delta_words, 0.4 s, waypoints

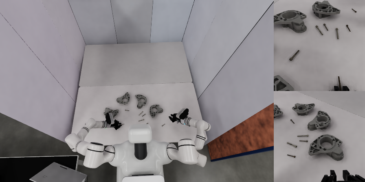R 276 1242 439, -48 74 46, 72 4 69, 20. L -162 1373 408, 62 75 22, 32 1 -95, 12. Camera 1386, -1 88 48, 100 1 0

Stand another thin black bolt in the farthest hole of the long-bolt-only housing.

R down 1 tipaway 0 L down 2 near 2 tipaway 0 close 12
